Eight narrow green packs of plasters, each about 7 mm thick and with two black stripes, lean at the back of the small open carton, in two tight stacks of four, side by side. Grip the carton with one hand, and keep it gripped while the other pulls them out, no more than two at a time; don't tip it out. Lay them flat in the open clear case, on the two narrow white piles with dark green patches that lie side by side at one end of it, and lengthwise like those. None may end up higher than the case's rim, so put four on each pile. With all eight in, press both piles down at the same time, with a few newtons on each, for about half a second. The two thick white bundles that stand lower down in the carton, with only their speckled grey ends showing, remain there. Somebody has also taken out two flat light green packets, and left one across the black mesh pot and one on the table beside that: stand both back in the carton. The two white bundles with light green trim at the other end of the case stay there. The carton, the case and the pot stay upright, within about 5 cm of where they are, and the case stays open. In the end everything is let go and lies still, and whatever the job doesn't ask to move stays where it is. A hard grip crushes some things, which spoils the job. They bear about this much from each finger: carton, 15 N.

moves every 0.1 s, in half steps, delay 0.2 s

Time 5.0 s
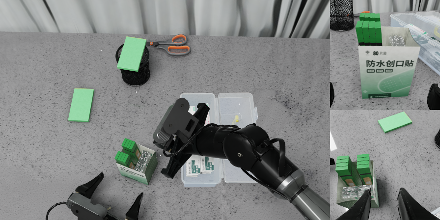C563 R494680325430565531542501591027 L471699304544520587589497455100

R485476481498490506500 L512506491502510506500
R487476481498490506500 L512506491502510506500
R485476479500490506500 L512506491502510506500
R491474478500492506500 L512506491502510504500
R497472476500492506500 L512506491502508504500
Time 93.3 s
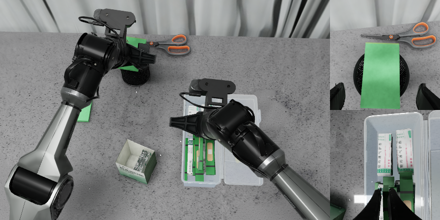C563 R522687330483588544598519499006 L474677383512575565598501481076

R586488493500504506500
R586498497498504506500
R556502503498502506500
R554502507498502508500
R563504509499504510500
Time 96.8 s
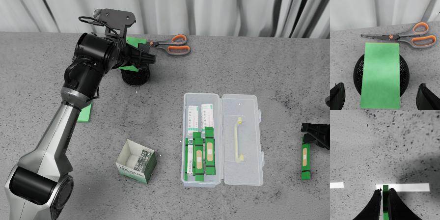C563 R587709330460585536588546489006 L474677383512575565598501481076

R482502503497502514500
R488502499497500510500
R492500496498500506500
R494498496
R496498498
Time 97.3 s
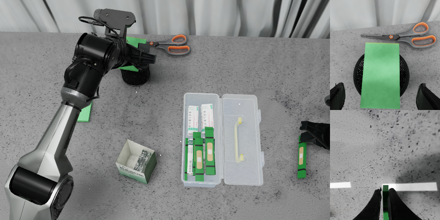C563 R585710331456582536585551487006 L474677383512575565598501481076

hold
hold
hold
hold
R500502500
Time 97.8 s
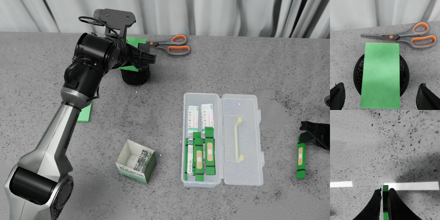C563 R584710331455582535584552487006 L474677383512575565598501481076

R500506500498500500500
R500514500
R500522500496500500500
R500524500
R500520504496500500500
R500512504
R500508504
R500504506
R500504506
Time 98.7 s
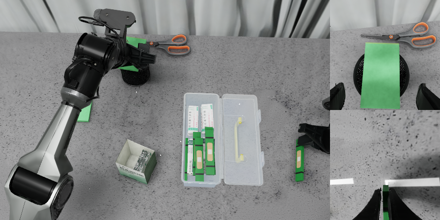C563 R584713330454582533584553486006 L474677383512575565598501481076

R500504504500500498522
R500502504500500498522
R502502504502500498513
R502502504
hold
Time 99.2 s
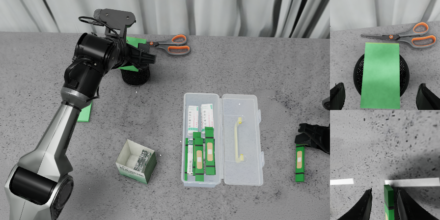C563 R584714330454583533584552485026 L474677383512575565598501481076

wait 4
R506494498
R510490497
R508468498503502490500
R508446498507504482500
R494418494510508471500
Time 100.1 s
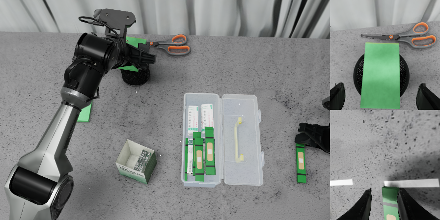C563 R585713330455583533585551486026 L474677383512575565598501481076

R480402495516508463500
R451400491516504459495
R433404488516500459495
R429426490514500465490
R433444492514500471490
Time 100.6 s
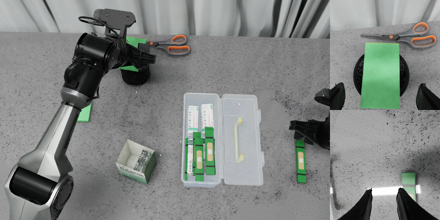C563 R577697327474589538594532490022 L474677383512575565598501481076

R440456495513502477491
R440468499513502481493
R436476503515502483495
R432482506515502485500
R459482512515504489500
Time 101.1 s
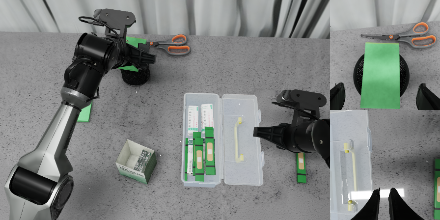C563 R559691323484591539598519494005 L474677383512575565598501481076

R459482516517502489500
R449482519517502489500
R433484518519500489500
R453484523518502491500
R453490523515500489500
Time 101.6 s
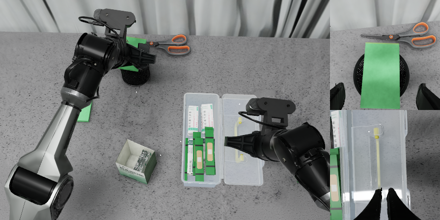C563 R545690319488591541599514497004 L474677383512575565598501481076

R445490523515500489500
R429494518515500487500
R453490521515500489500
R455498520513502489500
R455504522513502489500
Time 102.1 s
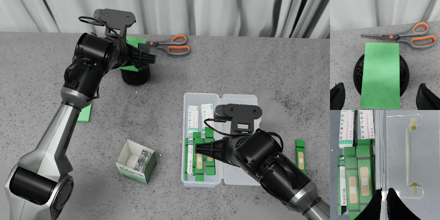C563 R531692317492591541600510499004 L474677383512575565598501481076

R449508521511502489500
R461504522512500491500
R473504525512500491500
R483504527510502493500
R489504527510502493500
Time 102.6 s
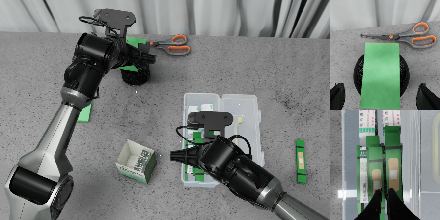C563 R521697316495592538600506499004 L474677383512575565598501481076

R493500526510500495500
R495496526510500495500
R495492526510500497500
R495494526510500497500
R499496524508500498500
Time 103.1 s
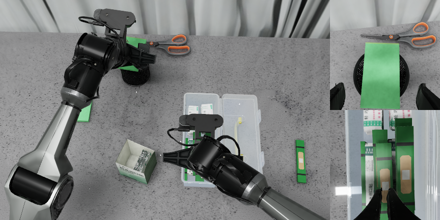C563 R518702316497594535600504498004 L474677383512575565598501481076

R499498524508500498500
R501492526510500497500
R504486528512498497500
R506482528514498497500
R506480528514498499500
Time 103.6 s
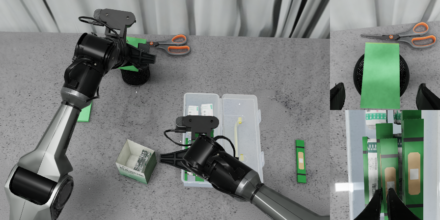C563 R517704315498595532600503497004 L474677383512575565598501481076

R506480528514498499500
R506480528514498497500
R505482526514498497500
R505484520510500497500
R505490512506500500500
R502494506
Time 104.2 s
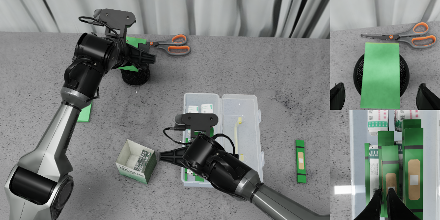C563 R517703318498593536600502499004 L474677383512575565598501481076

R502498504
hold
hold
hold
hold
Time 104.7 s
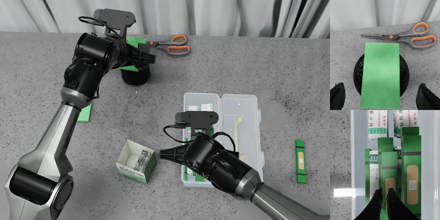C563 R517702319498593537600502499004 L474677383512575565598501481076

R502506500
R504514500
R504524500498502500500
R506532500
R506530498
R504528498
R502522502
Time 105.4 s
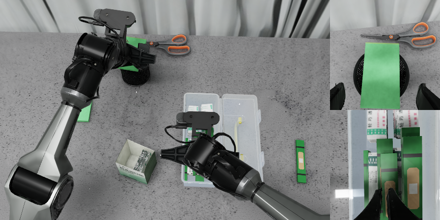C563 R518705319497593538600504498004 L474677383512575565598501481076

R500516506
R501514512
R497510518
R493506524
R493504524
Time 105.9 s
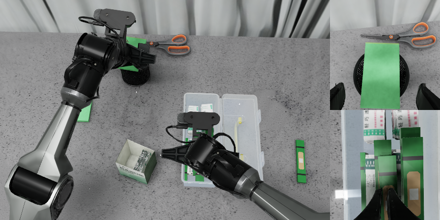C563 R518707321498593537600504497004 L474677383512575565598501481076

R495506522
R495506518
R497506510
R498506502
R498498496
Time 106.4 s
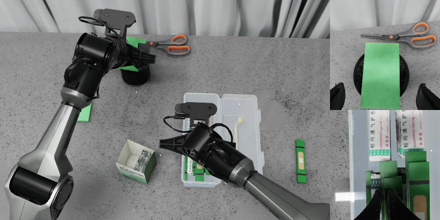C563 R517706327498592539600503498004 L474677383512575565598501481076

R498488494
R495468488498498502500
R491454480500496506500
R482450459499492510524
R473450441499490514524
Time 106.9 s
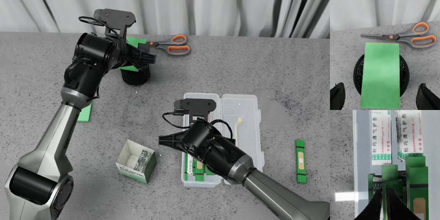C563 R517703327497592539600504498004 L474677383512575565598501481076

R466464430495488516514
R468482430491488513500
R474498435488488509500
R481504451490492507500
R484510457488492505500
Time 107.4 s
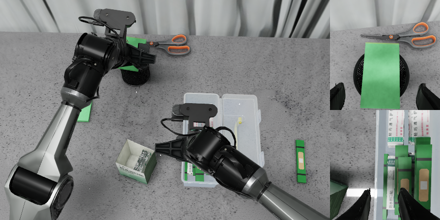C563 R512695319487591539599513503028 L474677383512575565598501481076

R486514461486492505500
R486516461486492505500
R488516463486494503500
R488516467488494503500
R488518469488494503500
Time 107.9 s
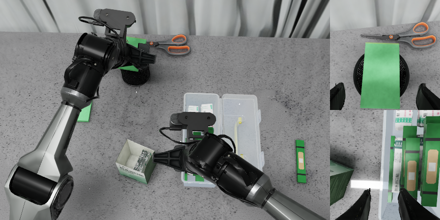C563 R511695313483593533599516505028 L474677383512575565598501481076

R490520468486494503500
R490518470486494503500
R491514476488494503500
R491512480492496500500
R495510484494496500500
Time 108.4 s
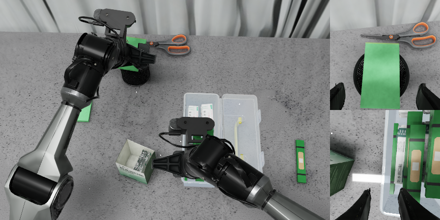C563 R510697310481594529598518506028 L474677383512575565598501481076

R495510484494498500500
R495510484494498500500
R495510484494498500500
R495508486494498500500
R495506490
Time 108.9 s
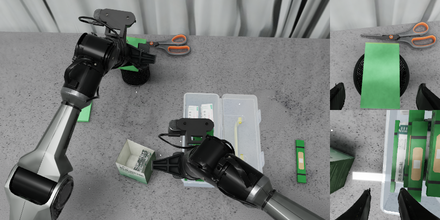C563 R510698309481594527598518506028 L474677383512575565598501481076

R498504494
R498502496
hold
hold
hold
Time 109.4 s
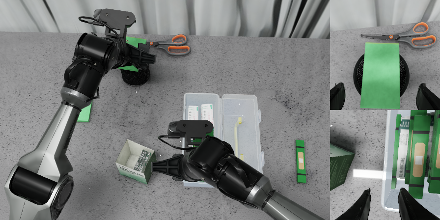C563 R509698308481595525598518506028 L474677383512575565598501481076

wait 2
R500506500498500500500
R500510500494500500500
R500520500488498501500
R500528498484498501500
R502530500482498501500
R502528500482500501500
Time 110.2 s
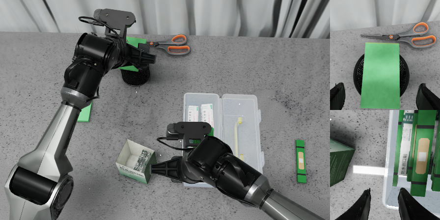C563 R509700307480596520598519507028 L474677383512575565598501481076

R502526500484500501500
R502522500486500501500
R502514500490500501500
R502514500490500501500
R502514500488500501500
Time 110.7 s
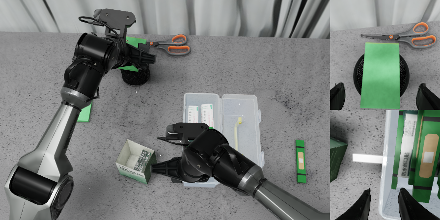C563 R509705306480597511598519507028 L474677383512575565598501481076

R502512502490502501500
R502508502492502502500
R500506500492502502500
R500502500494502502500
hold
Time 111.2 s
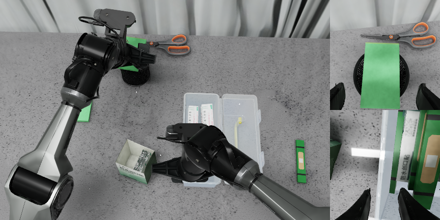C563 R509708306480598506598519507028 L474677383512575565598501481076

hold
R502496502
R502496502
hold
hold
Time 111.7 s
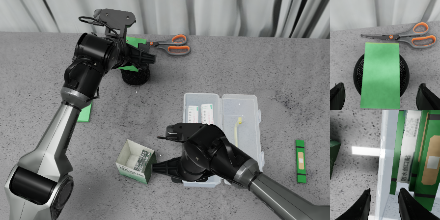C563 R509708306480598505598520506028 L474677383512575565598501481076

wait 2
R500502500
R500506500
R498510500498500500500
R498516500
R498520500496500500500
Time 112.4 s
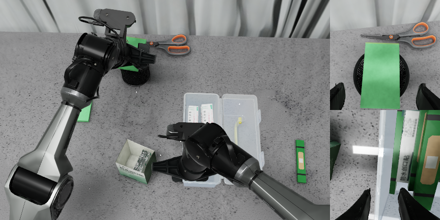C563 R509708306480598504598520506028 L474677383512575565598501481076

R496520500
R498522500
R498520500498500500500
R498516498
R496512498
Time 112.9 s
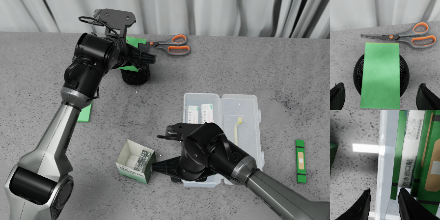C563 R508711307480598502598520506028 L474677383512575565598501481076

R494508496
R492508496
R492506496
R494504496
R494502496
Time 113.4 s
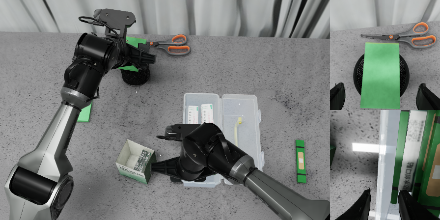C563 R508712307480598501598520506028 L474677383512575565598501481076

R494502496
R494502496
R496502496
R496502496
R498502496
hold
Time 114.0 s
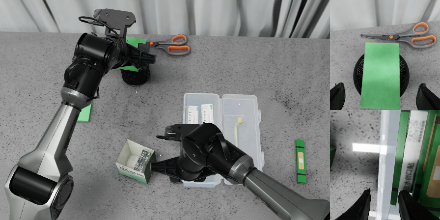C563 R508712307480598501598520505028 L474677383512575565598501481076

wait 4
R500498498
R498496498502500498500
R496488500506502498500
R496482500510504497500
R496476504514506497500
R496470508516508497500
